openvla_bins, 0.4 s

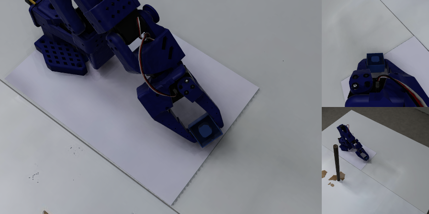R 54 26 537, 54 75 39, -84 53 14, 31. Camera 531, 0 -45 -89

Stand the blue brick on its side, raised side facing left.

126 127 127 174 138 161 31
